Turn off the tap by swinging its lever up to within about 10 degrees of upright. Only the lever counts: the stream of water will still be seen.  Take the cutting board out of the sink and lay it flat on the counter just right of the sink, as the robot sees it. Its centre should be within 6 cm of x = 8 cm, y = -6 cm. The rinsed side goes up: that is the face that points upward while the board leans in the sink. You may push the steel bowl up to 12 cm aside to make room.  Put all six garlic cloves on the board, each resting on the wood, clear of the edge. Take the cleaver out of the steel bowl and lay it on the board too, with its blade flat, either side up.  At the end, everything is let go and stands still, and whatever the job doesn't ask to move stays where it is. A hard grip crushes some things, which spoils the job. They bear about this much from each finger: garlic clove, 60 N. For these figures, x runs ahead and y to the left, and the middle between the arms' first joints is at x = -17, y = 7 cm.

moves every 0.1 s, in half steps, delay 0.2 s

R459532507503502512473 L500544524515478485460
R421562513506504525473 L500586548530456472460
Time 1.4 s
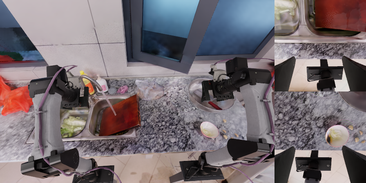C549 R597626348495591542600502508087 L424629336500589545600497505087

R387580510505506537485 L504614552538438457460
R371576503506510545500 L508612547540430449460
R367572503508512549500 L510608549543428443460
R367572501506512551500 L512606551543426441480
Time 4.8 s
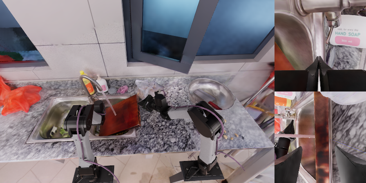C549 R505681379434542563556583503061 L421695394454535582503409541000

R474532496500500500500 L477500536
R474528498502500500482 L490472527502506500500
R476526500502500500482 L498456518500508502500
R474526500500500500489 L501446514500508502500
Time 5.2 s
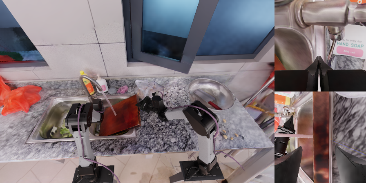C549 R500686378433540562555583505054 L415697399452535580501409541000

R472524500 L498418522506508502500
R472524498 L491398533514506503500
R470522497 L487402535514506503500
R482516500 L485414539512506503500
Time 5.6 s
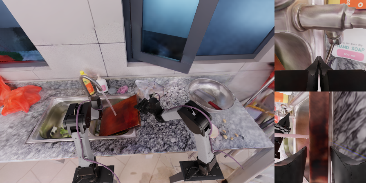C549 R495690378433540562555583506043 L414694401453540579501411546000

R494508501 L483420541512506503500
R502502502500504500460 L485428539514506503500
R504500504500504500460 L487440537512506503500
R502498502500502500473 L493448530512506503500
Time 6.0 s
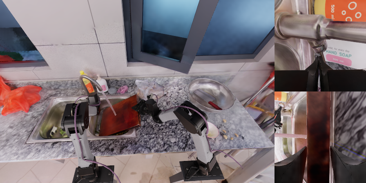C549 R492692378433541562555583505036 L410690405453540579500411546000

R502498502502500500473 L498458522510506503500
R502498502502500500473 L515474491506504504500
L529478468504504504500
L543480447
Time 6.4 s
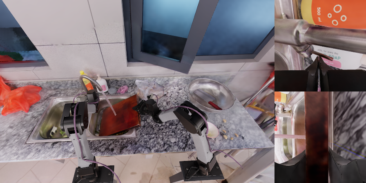C549 R492692378433541562555583505029 L409685408454537581501409542000

L550478436
L546472456504502502500
L532472477
L519478486
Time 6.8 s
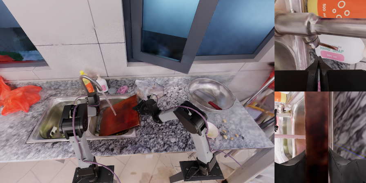C549 R492692378433541562555583505029 L413685401454537581502410543000

L515484485
L517484487
L519484488
L517484493
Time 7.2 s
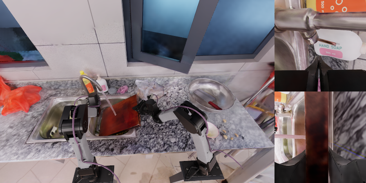C549 R492692378433541562555583505029 L414684400453537580502410543000

L510488495
L504496496
hold
hold
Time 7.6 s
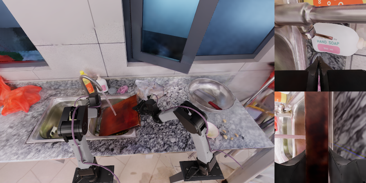C549 R492692378433541562555583505029 L416682399454536581502409541000

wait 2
R496480496501502494490
R491462493499506488490
R487442491499508484490
R481424488504510482490
R477408490505510484471
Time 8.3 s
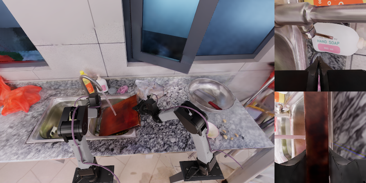C549 R492692378435545562558581502030 L416682399454536581502409541000

R474392494509510487469
R474378498513510489468
R472362500515510489466
R472352500519510488466
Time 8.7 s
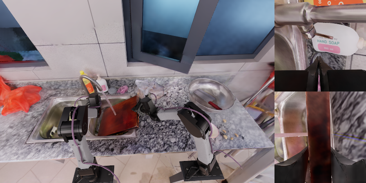C549 R492690374446558561570571494036 L416682399454536581502409541000

R480348498519510488465
R486366503521508494490
R489380509522504502490
R493392511522504506490
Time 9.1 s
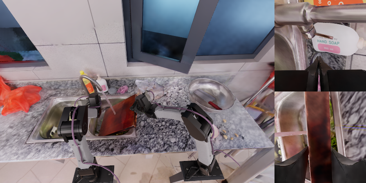C549 R489683372455564562578562491036 L416682399454536581502409541000

R493392513522502506490
R493392513522502506490
R493392513522502506490
R495396514521502508490
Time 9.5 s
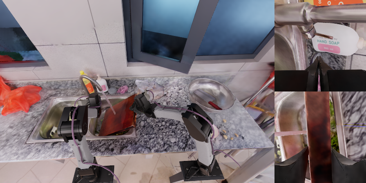C549 R488683372456565562578562491036 L416682399454536581502409541000

R497404516519502510490
R494416518515504513490
R494426520513504513490
R494436518511504513490
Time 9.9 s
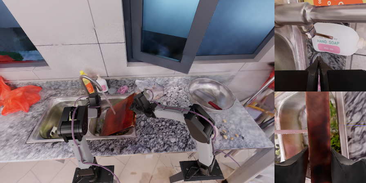C549 R488678371457563564580560495035 L416682399454536581502409541000

R495450514507504511468
R495470508503504508470
R496482506501502508472
R498486506501504508472
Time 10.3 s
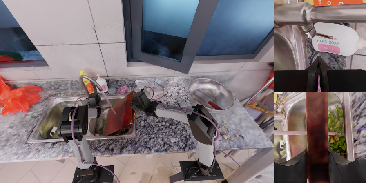C549 R487672371455560567578562497030 L416682399454536581502409541000

R498486506501502506472
R505492492499512510490
R514498481499522516490
R526504474498530518490
R539514469497536516490
R536512475497534516490
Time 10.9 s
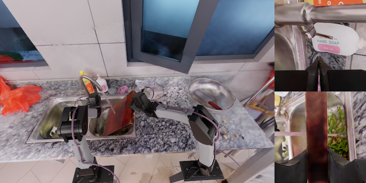C549 R488671370457557570577564496029 L416682399454536581502409541000

R534510483497530516490
R535510491499528516490
R539510493499528516490
R541510493499530514490
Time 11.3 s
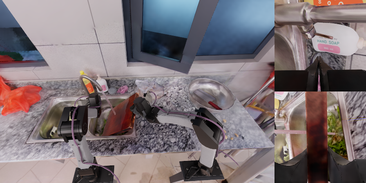C549 R491672365461556573575565490029 L416682399454536581502409541000

R543510490499530512490
R543514490499528512490
R545518490499526510490
R539520493497524510490
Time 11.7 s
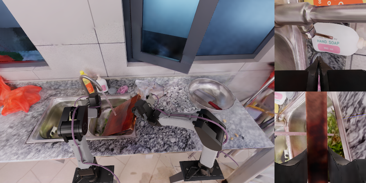C549 R494673363465554577573567486029 L416682399454536581502409541000

R537518495497522508490
R541522491498520506490
R545526490498522506490
R551530488498522504490
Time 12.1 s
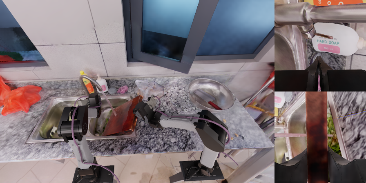C549 R496674362467553578572568484029 L416682399454536581502409541000

R555532487500520502490
R559536485500520500490
R564540483500520498490
R564542483498520496490
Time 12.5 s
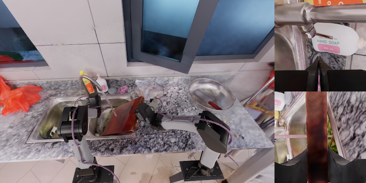C549 R499675361468551580570570483029 L416682399454536581502409541000

R566544483496520496490
R569552486494520496490
R572562484494520496490
R578568483492522495490
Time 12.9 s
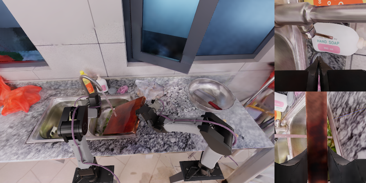C549 R501673359468548582569571485029 L416682399454536581502409541000

R584574481492522495490
R596580476492522499490
R609586473492522499490
R604588477488522497490
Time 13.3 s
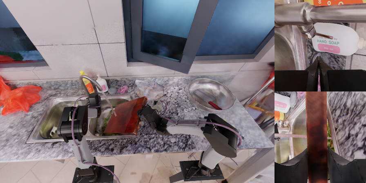C549 R505672358466543584566574488029 L416682399454536581502409541000

R598590480486520495490
R602598479486518497490
R612604475486518499490
R623612468482516502490
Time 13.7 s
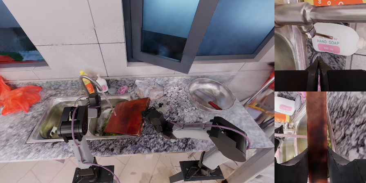C549 R511671356464538586561579491029 L416682399454536581502409541000

R627618465478514504490
R628628463473512506490
R624636458469510505490
R622644456465508505490
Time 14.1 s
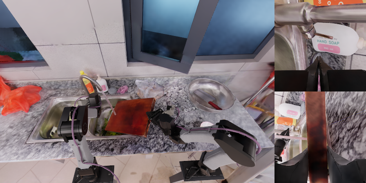C549 R523671354462529588553585495029 L416682399454536581502409541000

R622648452463508505490
R619656448457508508490
R615664444451506510490
R603676445439504515490
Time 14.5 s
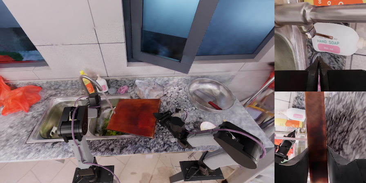C549 R535673353458522588542591498029 L416682399454536581502409541000

R593682440428504520490
R586686435422504521490
R580688427416504523490
R567676419418506515490
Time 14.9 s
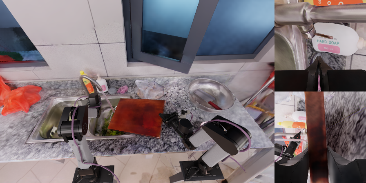C549 R544679356452517586529596497030 L416682399454536581502409541000

R555662414421506507490
R548654412424508502490
R548652412426508500490
R548652412426508498490
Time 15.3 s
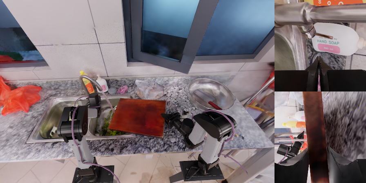C549 R546682357449517584523597494031 L416682399454536581502409541000

R548652412426508498490
R546652412426510498490
R546650412426510498490
R546652412426510498490
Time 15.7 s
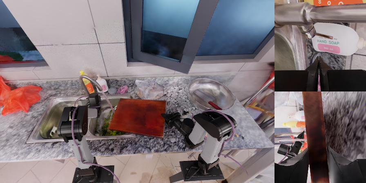C549 R547682357449517584522597494031 L416682399454536581502409541000

R550646412426510498523
R549636414430508496522
R547622416436506497519 L510502479494528503500
R519576423458494500500 L522502456488556505500
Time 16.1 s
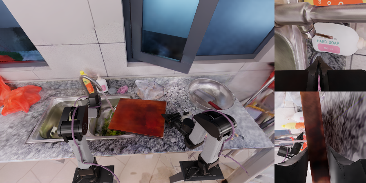C549 R552690356456530585522595478053 L416682399454536581502409541000

R516540429464488503500 L529502440483578509500
R520520431464486503500 L531504436481588510500
R522502434471472484500 L544516433479596510500
R516506435473458466500 L550520430481602510500
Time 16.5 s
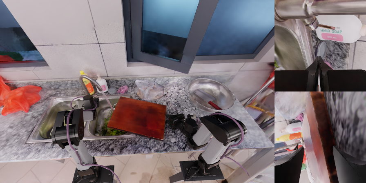C549 R559685357462532587519595474054 L417681391477541588515412545000

R501510444485442443500 L548522428483606509500
R486522453492430429500 L542512431489606509500
R482550452491424417500 L529484468507580509500
R486564455489424411500 L514474499519552510500
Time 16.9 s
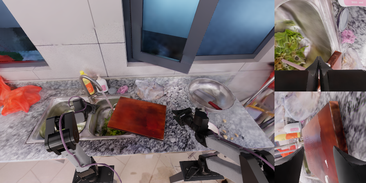C549 R564671356462540583544587478054 L424690377518559579535421551000

R489564459490424409500 L507486507514528505500
R491562465492426409500 L498496506506514502500
R493562469492426407500 L491498509504508500500
R494566471490428405500 L489498511
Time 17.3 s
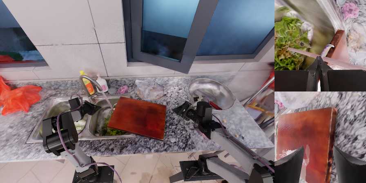C549 R565664356464552577582557500054 L427686375532554578547420537000

R498570476488430405500 L489502509
R500574480486432402500 L494506501
R502580482484434402500 L496506500
R501578486484436400500
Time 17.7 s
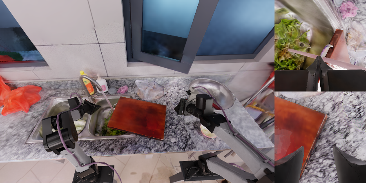C549 R565656356470558576595518524054 L426685377534553578548419534000

R503578488485436398500
R503578492485438398500
R499592490476452424500
R491606487468466449500
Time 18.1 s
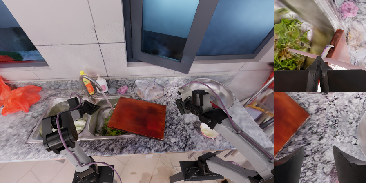C549 R568650356484561578581464546054 L426686377534553578548419534000

R483618485460478471500
R475622482458480480500
R471622482457482486500
R470622479457482488500
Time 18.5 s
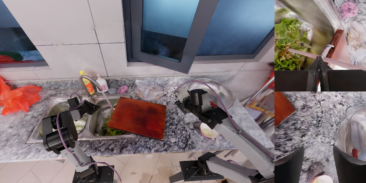C549 R570648356490560579571448548054 L426686377534553578548419534000

R473612482462486493500
R479594484468490495500
R485574487474492496500
R491546491484496499500
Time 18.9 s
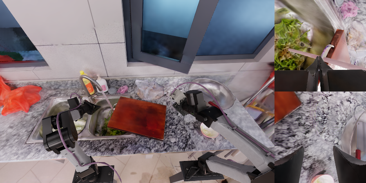C549 R568656355489568573566450556054 L426686377534553578548419534000

R494524496492498499500
R498510498
R500506500
R502504500
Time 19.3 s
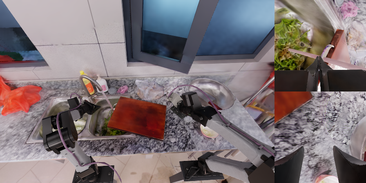C549 R567663354488574566564455562054 L426686377534553578548419534000

hold
hold
hold
hold
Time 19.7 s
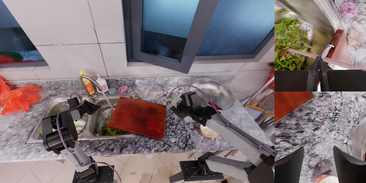C549 R566664354488574566564455562054 L426686377534553578548419534000

R551508486492510503482 L529522494
R601518472483516507482 L559546489
R636520463481520508490 L580562477
R635510465485516511500 L598574462486500495500
R627510465485512513500 L583558463486498495500
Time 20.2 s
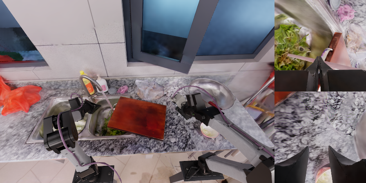C549 R578667350493580560570461560036 L428687378532550581550419530000

R625514464483508513500 L571542466490496497500
R623512466483506511500 L567532470492496497500
R625510474485504511500 L567526470492498499500
R632498485491502509500 L574518474494498499500
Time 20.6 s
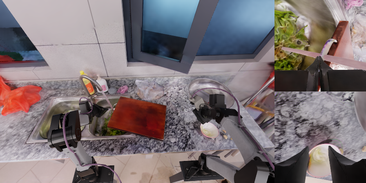C549 R605674340497589545583477550036 L442694375534552579548419533000

R637492492494502505500 L584510477
R641494490494504503500 L609506471495506494500
R646498486492504503500 L627504465495512492500
R650498483490506501500 L636502453495516488500
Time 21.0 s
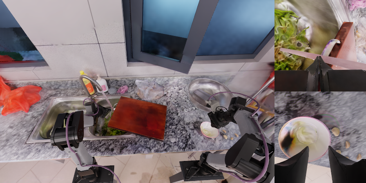C549 R628678334494594533590491542036 L447696377524553581550421537000

R654500481488508501500 L633502443495518488500
R656504477486510499500 L624502432493516487500
R661506473484512497500 L617500428495516490500
R622520478488508495500 L609500421495514492500
